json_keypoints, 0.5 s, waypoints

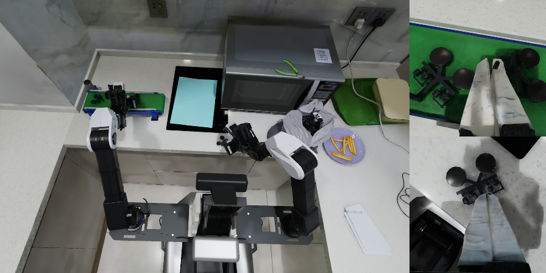R 354 -66 43, 52 38 -76, 58 -81 -1, 4. L 541 431 98, 85 13 -51, 15 -99 0, 4. Camera -105 49 970, 46 0 -89, 3 -100 2
{"right": {"points": [291.3, -112.0, 134.3, 346.9, -56.9, 42.7, 360.7, -76.1, 42.6]}, "left": {"points": [438.5, 415.1, 158.6, 542.5, 418.8, 97.7, 538.9, 442.4, 97.6]}}

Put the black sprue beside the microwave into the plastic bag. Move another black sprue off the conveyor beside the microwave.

{"right": {"points": [290.5, -112.1, 175.0, 346.9, -58.6, 83.0, 358.6, -74.9, 82.9]}, "left": {"points": [438.5, 414.8, 196.0, 542.0, 420.5, 134.6, 538.9, 440.3, 134.5]}}
